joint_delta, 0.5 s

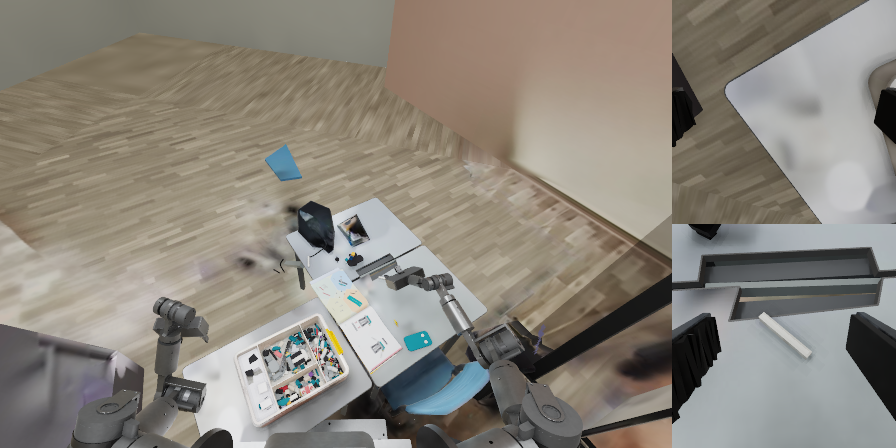R joints 147 -58 -131 -44 52 48 -12, 781 -322 111, 62 31 -72, 44 -90 0, 64. L joints 55 72 -86 -106 -14 142 -22, 419 539 212, 1 0 -100, 2 -100 0, 96. Camera -51 -19 1431, 66 -1 -75, -1 -100 1

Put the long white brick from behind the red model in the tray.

R529427508710614403315499
